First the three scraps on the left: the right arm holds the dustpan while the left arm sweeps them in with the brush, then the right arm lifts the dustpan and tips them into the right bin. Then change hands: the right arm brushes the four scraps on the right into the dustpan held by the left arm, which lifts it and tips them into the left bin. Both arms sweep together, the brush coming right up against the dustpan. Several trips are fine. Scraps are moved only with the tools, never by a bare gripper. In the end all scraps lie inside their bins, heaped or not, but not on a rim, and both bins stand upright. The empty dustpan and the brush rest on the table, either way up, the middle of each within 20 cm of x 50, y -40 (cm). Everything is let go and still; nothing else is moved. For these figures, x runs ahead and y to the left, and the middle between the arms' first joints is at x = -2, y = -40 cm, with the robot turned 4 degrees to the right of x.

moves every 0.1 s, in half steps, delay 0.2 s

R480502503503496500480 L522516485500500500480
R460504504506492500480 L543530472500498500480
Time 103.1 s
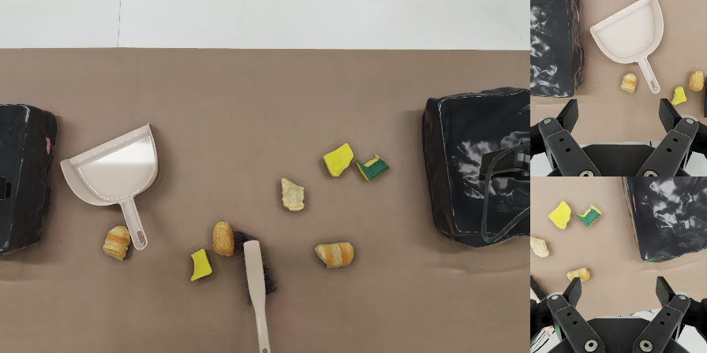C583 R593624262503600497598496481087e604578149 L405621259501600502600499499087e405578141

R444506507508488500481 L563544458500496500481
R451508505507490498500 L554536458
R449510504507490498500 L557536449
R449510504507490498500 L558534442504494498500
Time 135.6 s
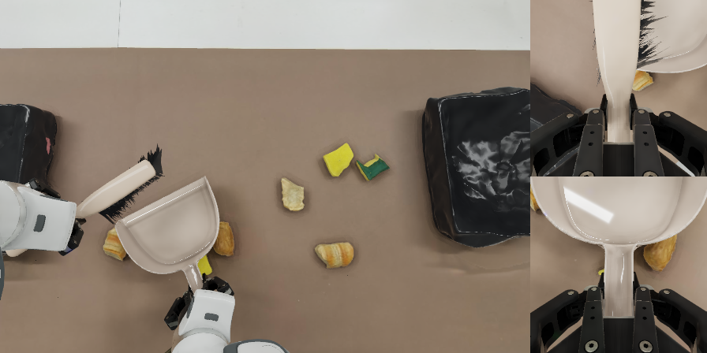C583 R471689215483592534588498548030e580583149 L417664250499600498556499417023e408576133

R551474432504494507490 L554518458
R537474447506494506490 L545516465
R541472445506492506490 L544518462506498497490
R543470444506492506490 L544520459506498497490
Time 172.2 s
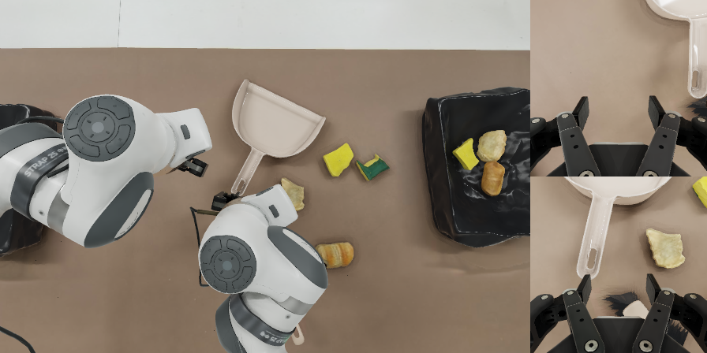C583 R499688257508596527597499474067e575590159 L462675280502600508590502457067e406589169

R532494400486470506500 L575528517
R532492400485470505500 L577528518498500493500
R529492406485470505500 L577526521498500493500
R528492407485470505500 L578526520498500493500
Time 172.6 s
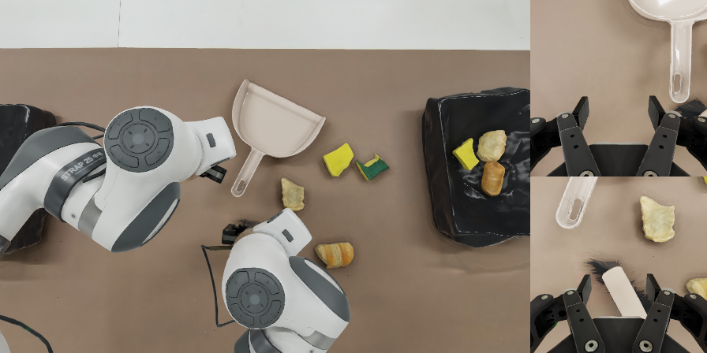C583 R503688243504598520599498490067e582583152 L470678277501600508590502457067e408590171

R526492406485468505500 L581526519
R525492416486472503500 L577526521
R525494413486470503500 L578532520
R526494415486470500500 L575534520
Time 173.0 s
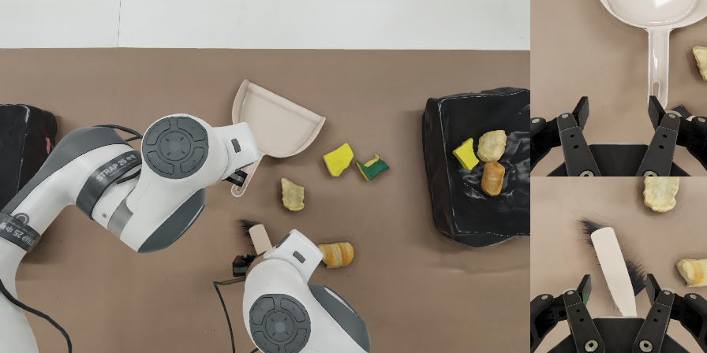C583 R507689229501599513600498507067e588580145 L480680276502600508590502457067e411592173

R525496419486472500500 L570536520
R518492440489482500500 L554530521
R513500454492486500500 L544532523
R511506463492488500500 L536532526
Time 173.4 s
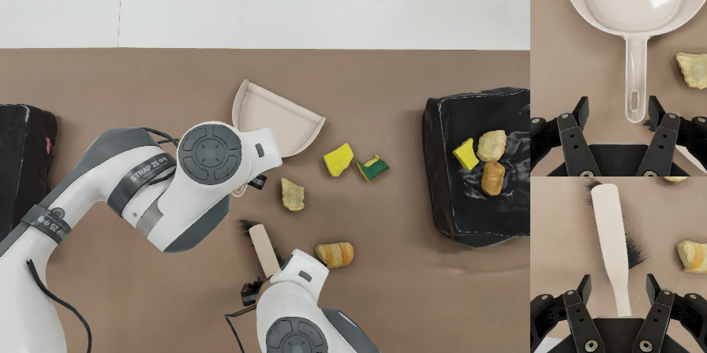C583 R510689218500600507598499521067e593578140 L487683275502600508590502456067e414594176

R506512467492490500500 L533532526
R504512470492490500500 L532532525
R501508476494492500500 L530530523
R498504479496494502500 L527528523
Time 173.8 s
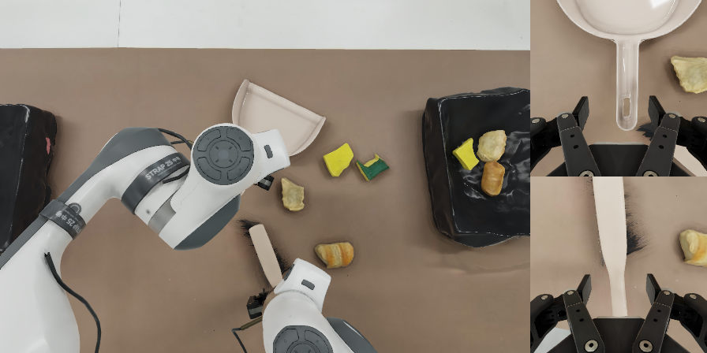C583 R513692212500600503596499528067e595577138 L491686275502600508590502456067e415597178

R495502482497494503500 L527526523
R494500483496494504500 L527526523
R494500483496494504500 L527526523
R491496486499496504500 L526524522
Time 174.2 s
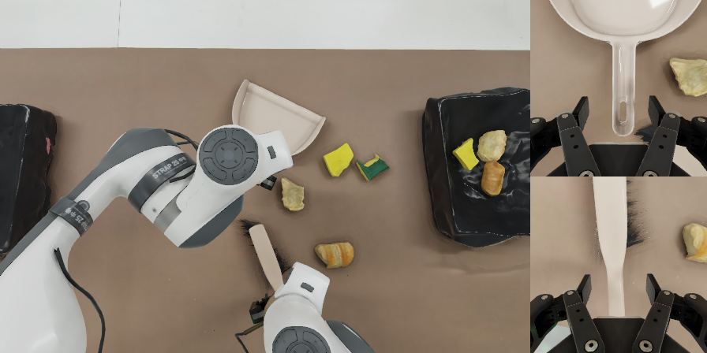C583 R515695209502600501595498532067e594577137 L492688275502600508590502456067e416598179

R490492490 L523520522
R489490495 L522516524
R489488497 L520514522
R487488499 L520514522
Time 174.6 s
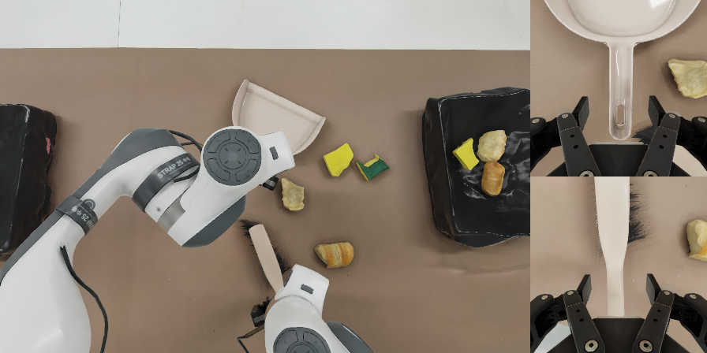C583 R515696207502600500594498534067e595577137 L493689275502600508590502456067e416598180

R489488497 L517514519
R491492497 L513512515
R496496499 L507508510
L503500506
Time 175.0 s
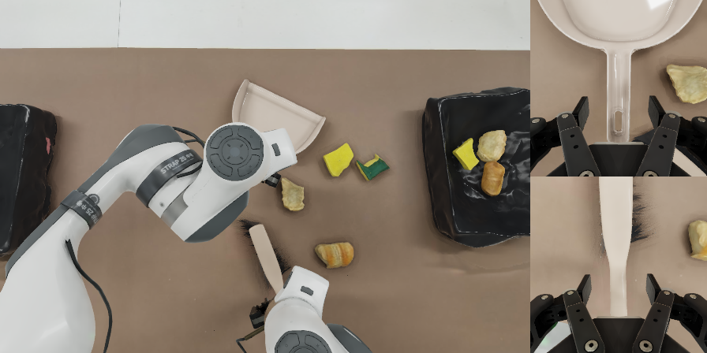C583 R514695207501600501594499534067e595577137 L495691277503600508590500457067e417600182

L500496500
L498492496
L497494492
L496496493
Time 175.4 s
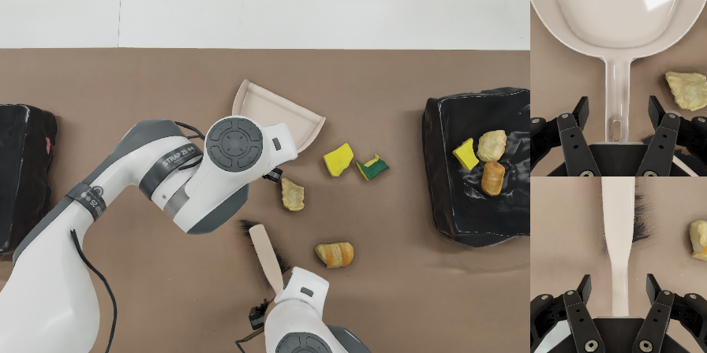C583 R514694207500600501594500534067e595577136 L496692279505600507590499457067e417602184

L494496492
L493496493
L493496493
L493496496
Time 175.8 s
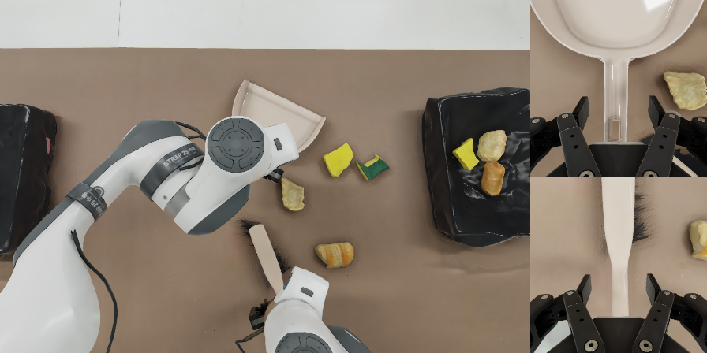C583 R514694207500600501594500534067e595577136 L497692279505600507590499457067e417602184

L493496496
L494496497
L494496497
L494498497
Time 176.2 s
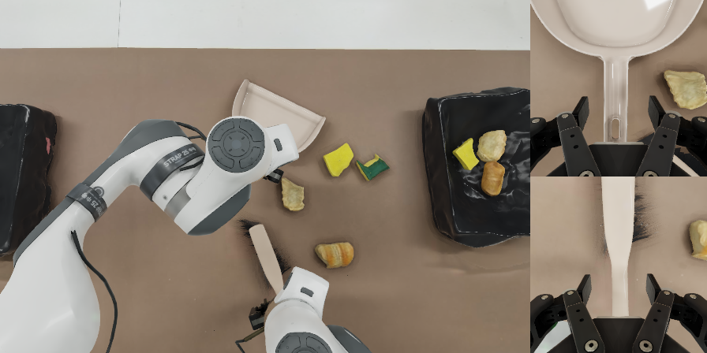C583 R514694207500600501594500534067e595577136 L496691279504600507590499457067e417602184

L494500497
L496502496
L497504497
L497504497
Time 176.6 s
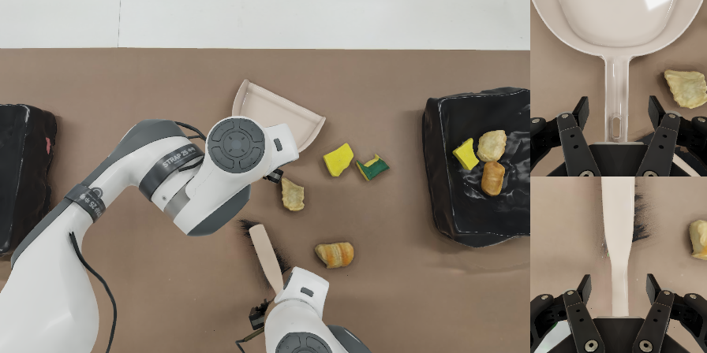C583 R514695206500600501594500534067e595577136 L496691279504600507590499457067e417602183

hold
hold
hold
hold
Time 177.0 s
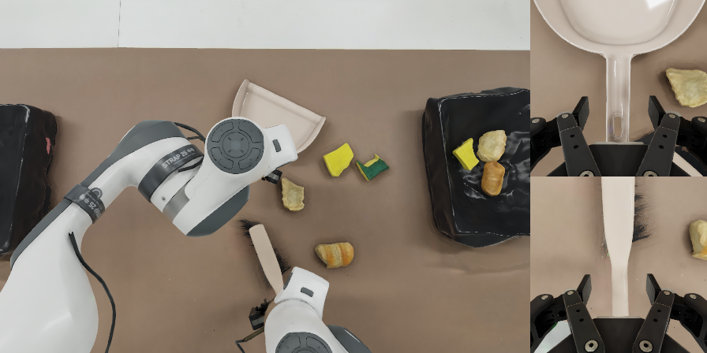C583 R514695206500600501594500534067e595577136 L495691278504600507590500457067e417602183

hold
hold
hold
hold
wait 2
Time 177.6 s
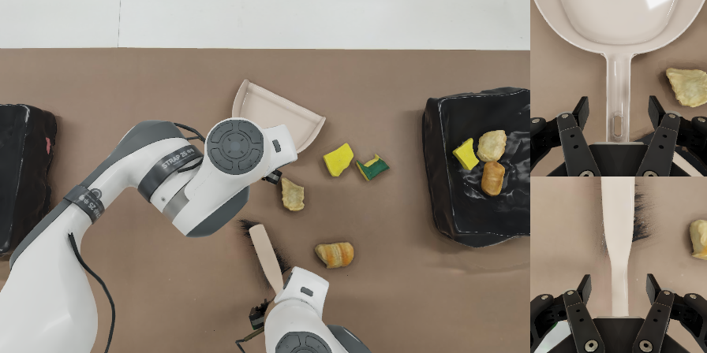C583 R514695206500600500594500534067e595577136 L495691278504600507590500457067e417601183

hold
R499518501 L501520501
R499532501 L502534504500502500500
R499544501 L502544507
R500546500 L503546508
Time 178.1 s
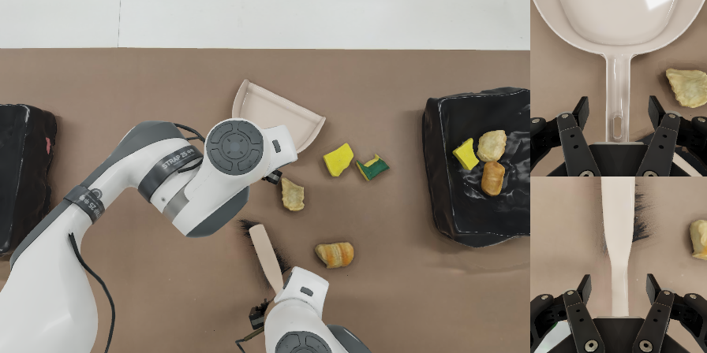C583 R514695207500600500594500534067e595577137 L496692278504600507590500457067e417601183

R500540500 L506544511
R501532501 L509540514
R503524500 L510538515500504500500
R503520500 L510536515
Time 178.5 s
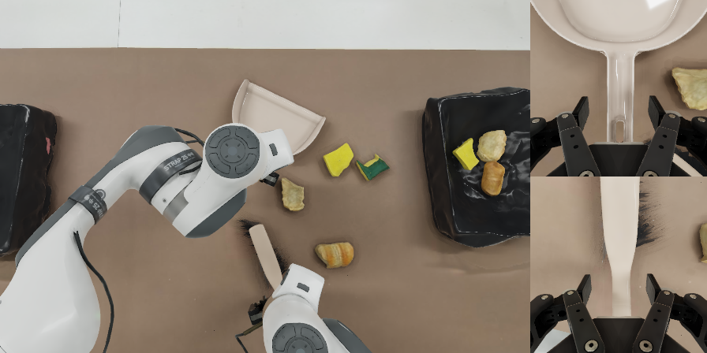C583 R513702207500600500594500534067e592578140 L495696278504600507590500457067e417602183

R504520498 L513534515
R504520498 L513534515
R504516498 L513530515
R503510500 L513524512
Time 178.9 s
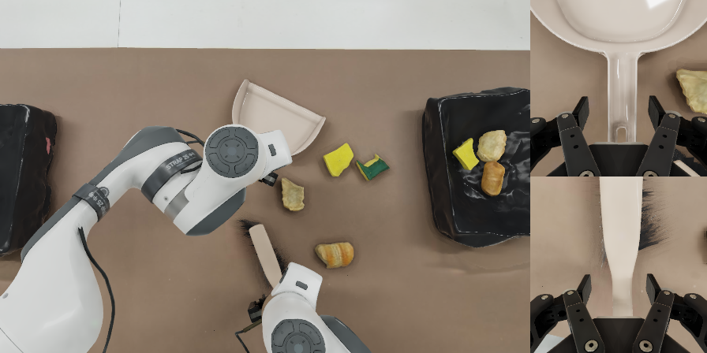C583 R513705207500600500594500534067e591578141 L494699278504600507590499456067e417603185

R503506500 L513520512
R503502500 L513516512
L513516512
R504502501 L513516512
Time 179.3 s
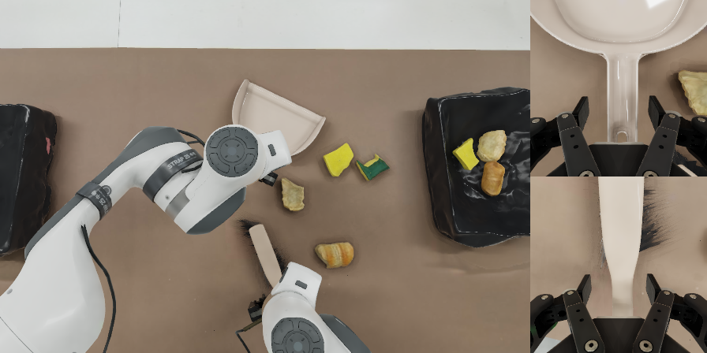C583 R513706207500600500594500534067e590578142 L494701278504600507590499456067e417604185

R504502501 L512514511
R504502501 L510508513
L507502513
L504498510
